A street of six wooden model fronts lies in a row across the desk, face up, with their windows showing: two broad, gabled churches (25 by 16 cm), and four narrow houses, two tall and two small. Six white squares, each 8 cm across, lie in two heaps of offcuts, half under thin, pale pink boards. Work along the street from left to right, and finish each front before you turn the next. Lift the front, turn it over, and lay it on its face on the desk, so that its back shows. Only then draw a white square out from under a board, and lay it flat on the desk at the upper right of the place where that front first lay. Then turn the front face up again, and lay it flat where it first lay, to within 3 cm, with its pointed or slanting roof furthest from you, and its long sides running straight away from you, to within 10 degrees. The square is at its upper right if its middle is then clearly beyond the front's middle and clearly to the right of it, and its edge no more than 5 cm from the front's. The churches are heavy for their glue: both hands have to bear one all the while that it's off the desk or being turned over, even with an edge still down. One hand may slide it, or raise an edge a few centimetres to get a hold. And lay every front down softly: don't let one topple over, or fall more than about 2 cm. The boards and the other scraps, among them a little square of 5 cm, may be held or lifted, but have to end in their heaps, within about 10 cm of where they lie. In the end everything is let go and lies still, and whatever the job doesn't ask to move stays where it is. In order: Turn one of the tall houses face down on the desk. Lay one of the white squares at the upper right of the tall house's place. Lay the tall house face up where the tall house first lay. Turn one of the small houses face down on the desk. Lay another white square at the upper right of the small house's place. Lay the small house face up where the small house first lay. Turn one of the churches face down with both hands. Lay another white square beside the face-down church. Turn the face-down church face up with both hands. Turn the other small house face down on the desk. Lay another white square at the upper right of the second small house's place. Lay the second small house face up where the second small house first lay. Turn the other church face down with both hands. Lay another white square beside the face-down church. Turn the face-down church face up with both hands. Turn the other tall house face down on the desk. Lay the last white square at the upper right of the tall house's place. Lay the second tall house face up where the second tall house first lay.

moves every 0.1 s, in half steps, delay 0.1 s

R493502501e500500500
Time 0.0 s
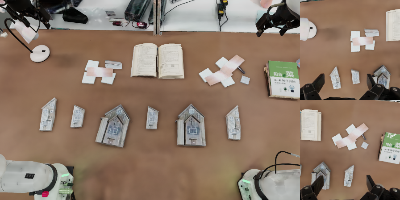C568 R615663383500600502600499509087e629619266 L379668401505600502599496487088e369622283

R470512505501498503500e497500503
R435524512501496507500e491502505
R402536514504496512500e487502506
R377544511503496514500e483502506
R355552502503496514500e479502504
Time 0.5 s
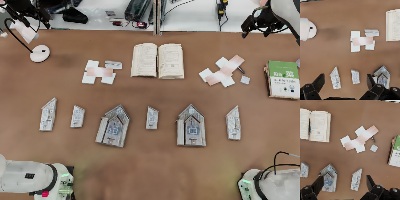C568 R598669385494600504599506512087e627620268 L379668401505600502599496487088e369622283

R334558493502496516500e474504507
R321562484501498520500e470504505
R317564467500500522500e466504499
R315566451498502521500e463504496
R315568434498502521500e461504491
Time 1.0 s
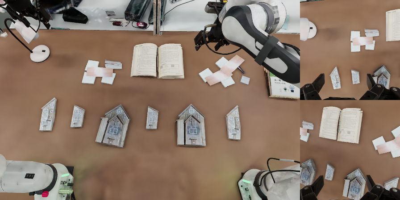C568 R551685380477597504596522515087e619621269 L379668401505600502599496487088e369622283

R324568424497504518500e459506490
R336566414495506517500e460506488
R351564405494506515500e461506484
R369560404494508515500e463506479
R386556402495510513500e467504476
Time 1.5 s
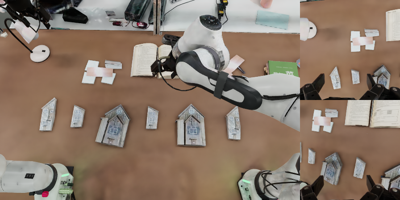C568 R506703356463593500592537510087e609622265 L379668401505600502599496487088e369622283

R404550407495510511500e471504475
R424544415497508507500e475504477
R442536429498508506500e479504478
R456528443498508506500e484502481
R471520460498506506500e488502487
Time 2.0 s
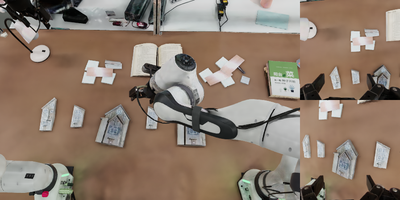C568 R484714332456590500590544502087e602624259 L379668401505600502599496487088e369622283

R487512480e494502493
R498502495e499500497
hold
hold
hold
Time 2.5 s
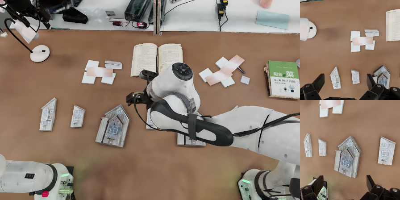C568 R481717329454589501589546500087e600624257 L379668401505600502599496487088e369622283

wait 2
L497506501e500500500
L490522503e497498497
L478546506500498500500e494498493
L467570506500496500500e492496488
L458588502502494501500e492494484
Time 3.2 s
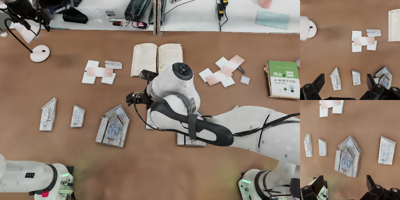C568 R481716328454589500589546499087e600624257 L376675402505600501599495488088e368622283

L453604494502494501500e491492479
L447620483501494503500e490492477
L440632472501492503500e490492477
L439638458501492503500e491492475
L441640444501494503500e492492473
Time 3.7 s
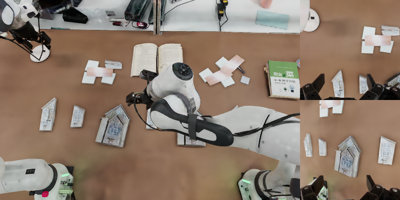C568 R481716328454589500589546499087e600624257 L362706398503600501600497495088e366620279

L442640429501494503500e494492472
L448638414501494503500e496492473
L454632401501494503500e499492471
L460620395501492503500e500494472
L467608394501494503500e502494475
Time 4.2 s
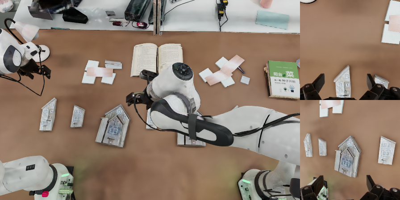C568 R481716328454589500589546500087e600624257 L348743376502600500600498502088e364619273

L474594394501496503500e503494477
L483578398501496503500e505496478
L489562409501496503500e506496481
L494546424e507496483
L497532445502498501500e505498489
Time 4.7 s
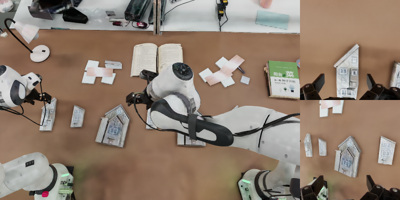C568 R481716328454589500589546500087e600624257 L342766349500600499600500507088e364618269

L498516469e503498493
L501504492e503500497
hold
hold
hold
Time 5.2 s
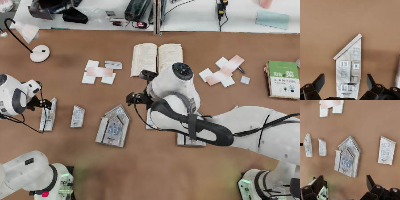C568 R481716328454589500589546500087e600624257 L342769344500600500600500508088e364618269

hold
L502528501
L503558503
L503580508
L501552509
L498528506
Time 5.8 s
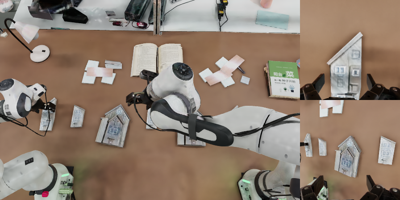C568 R481716328454589500589546500087e600624257 L343780344501600500600499508088e358621278

L497522501
L500528500
L501526503
L500510504500500500460
L501502503499500502460
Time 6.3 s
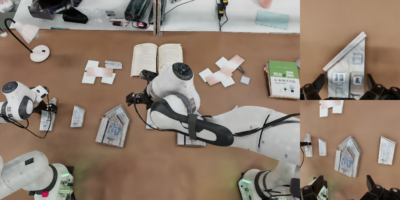C568 R481716328454589500589546500087e600624257 L343786344501600500600499508086e354624284

L499502502500498500460
L500502500500500500460
L500500500500500500460
L500500500500500500460
L499496502500500500460
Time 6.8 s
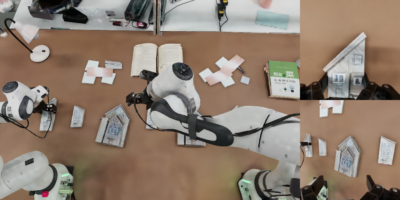C568 R481716328454589500589546500087e600624257 L343786344500600500600500508072e354624284

hold
hold
hold
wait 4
L500480500
L500462500
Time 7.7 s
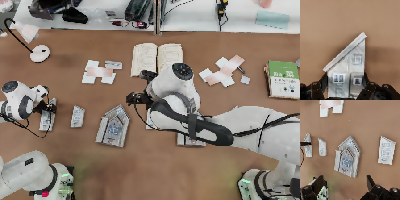C568 R481716328454589500589546500087e600624257 L343785345500600500600500508072e355623283

L512440498500500496490
L524436495500500489490
L525446497501502487490
L531460498500502483490
L544470498499500476490
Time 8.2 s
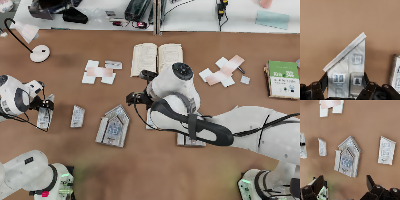C568 R481716328454589500589546500087e600624257 L347771344507600500599493508072e364618270

L556472501501500470490
L553472502501502470490
L552476499501502470490
L551478501500500472490
L551476501500500472490
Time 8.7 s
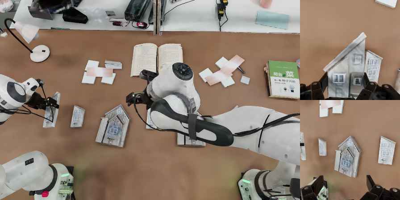C568 R481716328454589500589546500087e600624257 L361764344533594500594467507072e366617266

L552476499500502472490
L549476501501502470490
L550478499500500472490
L550478499500500472490
L551480501500500472490
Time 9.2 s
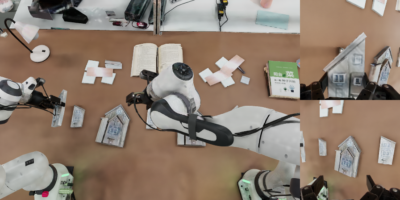C568 R481716328454589500589546500087e600624257 L375757344557582500582444505072e366617265

L550480503500500472490
L549480502500500472490
L549478501500500472490
L549480501500500472490
L549482501500502472490
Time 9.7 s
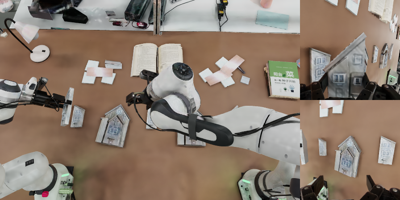C568 R481716328454589500589546500087e600624257 L389750344576565500565424504072e364618268

L549480501500502472490
L548480500499500471490
L548480500500500472490
L549480501500500472490
L549480501500500472490
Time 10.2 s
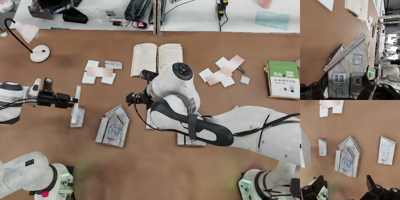C568 R481716328454589500589546500087e600624257 L403744343591542500542409503072e361619274

R479504504501500513500 L549480501500500472490
R458508507500500528500 L549482501499500471490
R449518509500500532500 L549482501498500473490
R449516509500500532500 L549482501500500474490
R445508508500500532500 L550480499500500472490
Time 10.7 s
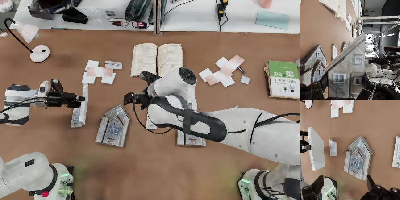C568 R473718330439579501579561499087e597626258 L416737343599517500517401502072e358623283

R447508509500498532500 L550480499500500472490
R446510511500498532500 L549484501500500472490
R446508511501500535500 L549482501500500474490
R447508509501500535500 L550482499498500473490
R446510511499500534500 L550482499499500471490
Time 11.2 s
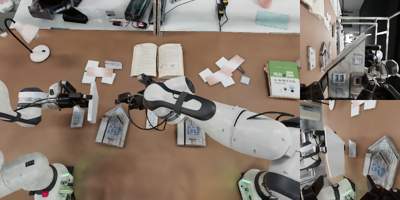C568 R460721331418558500558582500087e589631262 L430730343600490500490400501072e355629294

R446508511500500532500 L550482499500500472490
R448508511502500533500 L549484501500500472490
R450510506501500520500 L541486499500500478490
R457514504500500506500 L530492499498502484490
R461510501 L520496499498502488490
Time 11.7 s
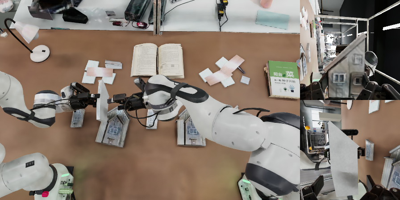C568 R448724333407537500537593500087e581638267 L442725343594467500467406499072e353637305

R468508500 L511500500
R477510504 L504506500
R480506503 L501504498
R483506500 L499504497
R487504501 L500504496
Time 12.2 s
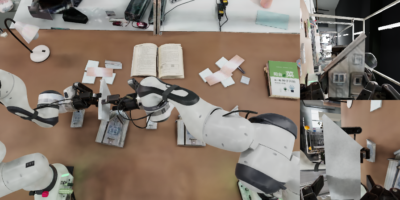C568 R442726333407537500537593500087e577643268 L444724343593463500463407499072e353639308

R487504501 L500504496
R484504502 L499504497
R484506502
R489504500500500500460
R496500500500500500460
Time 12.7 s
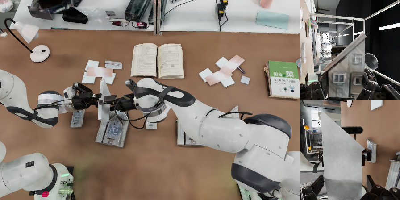C568 R439727333407537500537593500086e575645268 L444724343593463500463407500072e353639308

R497498501500500500460
R498500499500500500460
R498502499498500499460
R498502499498500499460
R498502499500500500460
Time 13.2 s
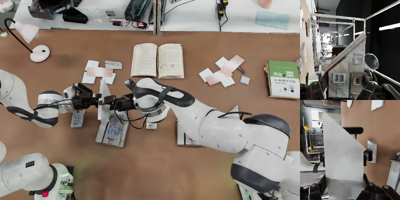C568 R438727333407537501537593500072e575645268 L444725343593463500463407500072e353639308

hold
hold
L502500501500500500516
L502500501500500500516
L502498501500500500516
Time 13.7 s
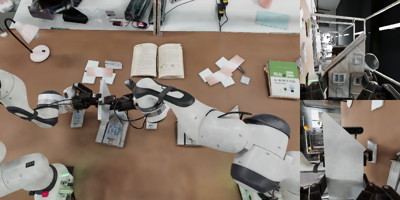C568 R438727333407537500537593500072e575645268 L444724343593463499463407500075e353639308

L499502502499498502509
R516486504 L482510501
R532484502 L468516500
R546494488499500487490 L457522511502500512500
R547504474499498476490 L455528521503500520500
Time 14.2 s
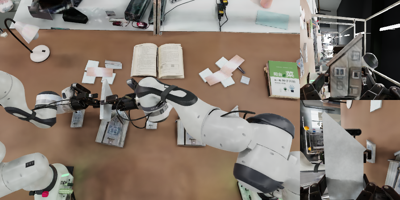C568 R442727334408539501539592500072e576643268 L440726343594465500465406500087e352639307

R537516463499500465490 L462530530502502531500
R530522463498500462490 L468530530501502535500
R527528466499500461490 L473534534502500538500
R526526467499500461490 L475534535502500538500
R529526466499500461490 L475532535501500539500
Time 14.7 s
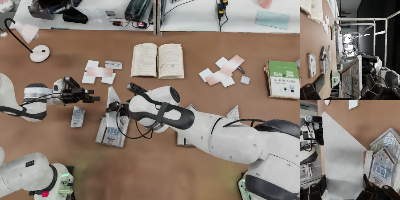C568 R450732325424565500565576499072e579638261 L431735352600494500494400497087e354632299

R529528464499500461490 L472532536501500539500
R532530463499500461490 L473532534502500538500
R532528463500502463490 L473534534502502538500
R532528463499502470490 L472534536501502539500
R530530463500502474490 L472530538501500539500
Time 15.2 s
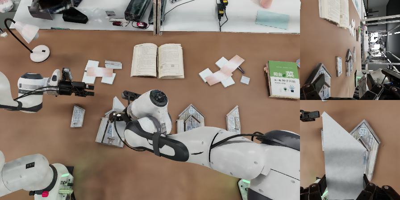C568 R457739315449586500586551499072e579637254 L423743361596529500529405495087e359626291

R531532465501500477490 L471532536502500538500
R529530464502500479490 L471534536500502537500
R530530463500502483490 L470534537499502539500
R532530463500502485490 L472532538501502539500
R531528465501500487490 L472532536501502539500
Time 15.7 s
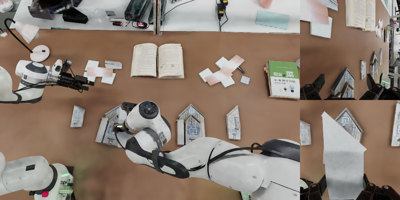C568 R464748304466594500594534498072e578637248 L416751371579561500561421493087e364625289

R530528463501500487490 L471532536501500539500
R531528461502502486490 L469532539501500539500
R531528461500502485490 L470536537500502537500
R529528464500500485490 L467536538499502539500
R531528467501500487490 L466534540501502539500
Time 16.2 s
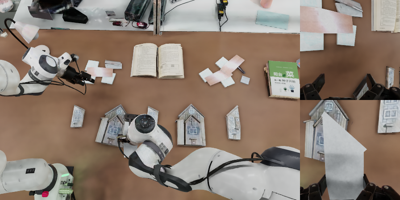C568 R471756294477597500597523498072e578637243 L408759381553585500584447491087e367626291

R531528465501502487490 L469532539501502539500
R531528461502502486490 L469532539499502539500
R530528463502500486490 L464534541499502540500
R529528466502500486490 L466532542501502541500
R529532466501500487490 L468530541501502539500
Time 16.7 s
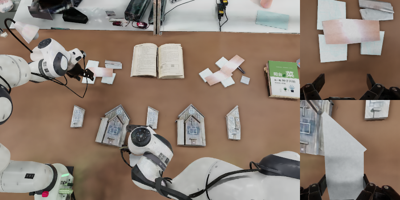C568 R478764283489599500599511498072e578638238 L400767391520598499597480488087e372630298

R528532468501502487490 L466532540501500539500
R525538469501502487490 L477520525499500523500
R524542473501500487490 L492506510500500506500
R516548483501500492490 L496496500
R510550491 L496498498
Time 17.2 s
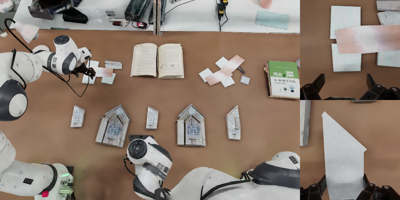C568 R485774275499600500600501498072e575641235 L396772397500600500599500487087e378635304

R503546497
R502540501
R499528502
R500520500
R500514500
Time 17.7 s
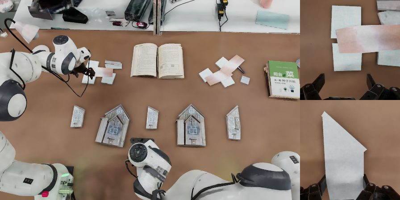C568 R485784274500600500600500498072e571646234 L396772397500600500599500487087e377634304

R500510500
R501506503
R501506503
R502504501501500498516
R502504501501500498516
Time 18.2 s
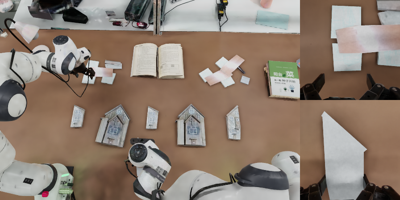C568 R485785274500600500600500498072e570646234 L396772397500600500599500487087e377634304

R502504501501500498516
R504502502500500500510
R502476501
R502456501
R504450500
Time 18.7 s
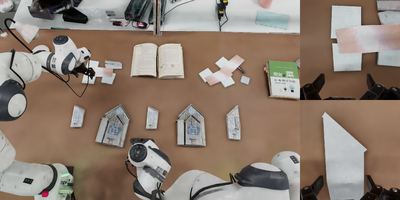C568 R485783274500600500600500498087e570646234 L396772397500600500599500487087e377634304

R504474500
R504486502
R504484502
R504476502
R504480500
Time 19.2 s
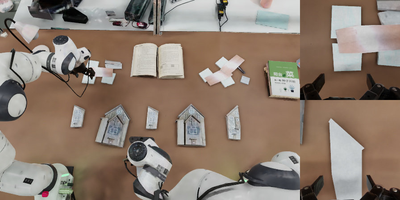C568 R485776274500600500600500498087e574642234 L396772397500600500599500487087e377634304

R504486502
R504486500
R504484500
R504484502
R504490502
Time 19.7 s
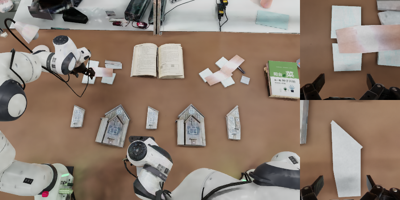C568 R485772274500600500600500498087e576640234 L396772397500600500599500487087e377634304

R504496502
hold
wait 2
L501524503
L503546503
L503558503
